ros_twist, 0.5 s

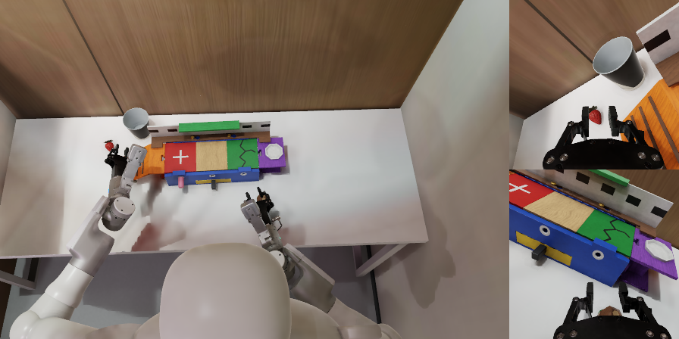R 458 -53 83, 93 23 -28, 32 -89 32, 32. L 601 357 128, 94 16 -31, -7 -80 -60, 24. Camera 1 -25 1228, 43 -2 -90, -3 -100 1

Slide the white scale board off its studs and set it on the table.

right_twist: {linear: {x: 0.206, y: 0.127, z: 0.100}, angular: {x: -1.22, y: -0.92, z: 0.96}}
right_gripper: {position: 0.030}
left_twist: {linear: {x: -0.136, y: -0.150, z: -0.003}, angular: {x: 1.37, y: -0.51, z: -0.82}}
left_gripper: {position: 0.024}
